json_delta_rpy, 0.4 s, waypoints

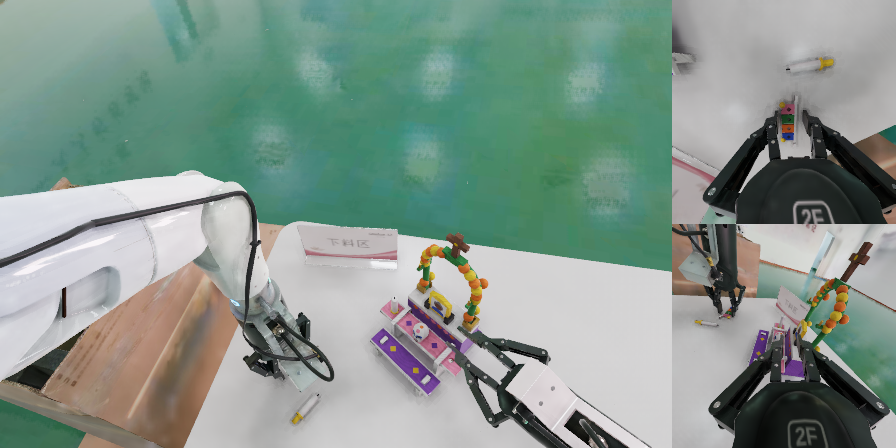R 494 2 138, 57 77 -29, 82 -49 30, 23. L 436 277 12, -2 -1 -100, -84 54 1, 41. Camera 226 41 719, 59 27 -76, 29 -95 -12

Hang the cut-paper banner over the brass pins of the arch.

{"right": {"position": {"x": -0.1, "y": 0.0, "z": 0.0}, "rotation": {"roll": 0.1, "pitch": 0.1, "yaw": -0.1}, "grip": 0.24}, "left": {"position": {"x": 0.8, "y": -3.1, "z": 0.6}, "rotation": {"roll": -0.3, "pitch": -0.2, "yaw": 0.0}, "grip": 0.07}}
